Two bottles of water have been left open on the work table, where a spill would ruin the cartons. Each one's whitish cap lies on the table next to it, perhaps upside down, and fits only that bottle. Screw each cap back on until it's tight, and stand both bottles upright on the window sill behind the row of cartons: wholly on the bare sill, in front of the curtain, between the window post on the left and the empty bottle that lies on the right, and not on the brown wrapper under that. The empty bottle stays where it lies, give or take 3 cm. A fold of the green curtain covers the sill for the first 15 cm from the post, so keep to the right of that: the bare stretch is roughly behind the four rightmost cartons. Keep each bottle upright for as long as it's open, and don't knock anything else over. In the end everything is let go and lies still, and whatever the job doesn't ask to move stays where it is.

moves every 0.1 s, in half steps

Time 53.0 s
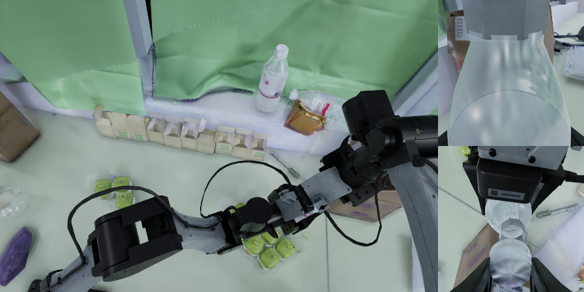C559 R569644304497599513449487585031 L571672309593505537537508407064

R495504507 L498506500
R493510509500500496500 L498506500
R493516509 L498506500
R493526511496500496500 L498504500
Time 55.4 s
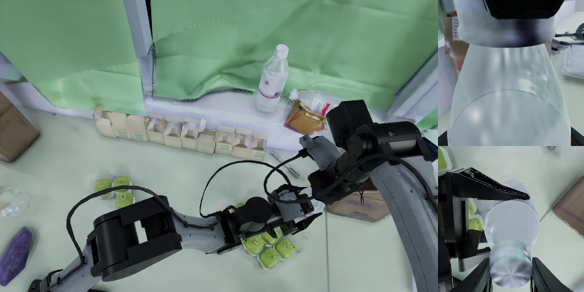C559 R566653305499599510588496547032 L571672308593506536535509407064

R500500502500490500500 L498504504
L500504504
L498504504
R500504502500524502500 L498504504
R500508502501550506500 L500504504
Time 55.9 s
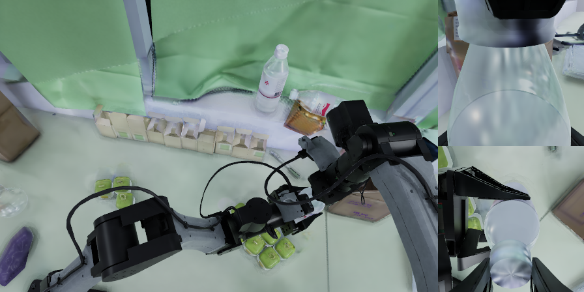C559 R566653305499599510587496549031 L571672308593506536536509407064

R500508502499574508500 L500504504
R500508502499590510500 L498504504
R498508504499606512500 L499504506
R498508504499610512500 L499504506
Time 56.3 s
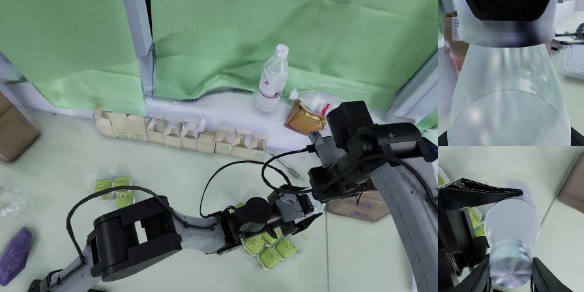C559 R566653305500599510597498524032 L571672308593506536535510407064

R500506504499584510500 L499504506
R500506504501560506500 L499504506
R498506504500540504500 L499504506
R498506504500530504500 L499504506
